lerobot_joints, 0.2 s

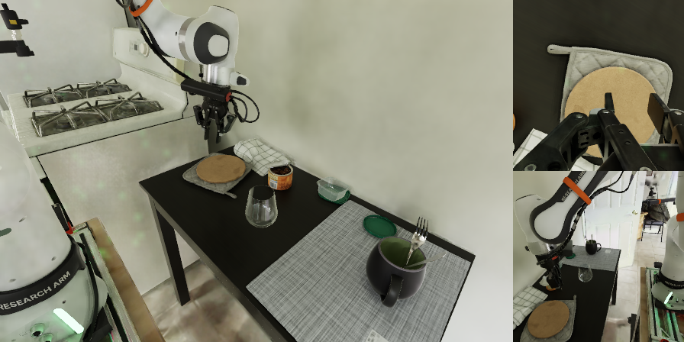R joints 8 9 13 -126 4 129 -10, 471 209 181, -15 6 -99, -46 88 12, 39. Camera 94 -430 518, 56 63 -53, 75 -66 1
{"j1.pos": 8.4, "j2.pos": 9.0, "j3.pos": 13.0, "j4.pos": -126.4, "j5.pos": 4.2, "j6.pos": 128.9, "j7.pos": -10.1, "grip.pos": 44}

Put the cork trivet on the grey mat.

{"j1.pos": 7.7, "j2.pos": 18.1, "j3.pos": 12.7, "j4.pos": -118.3, "j5.pos": 0.6, "j6.pos": 129.9, "j7.pos": -18.7, "grip.pos": 33}
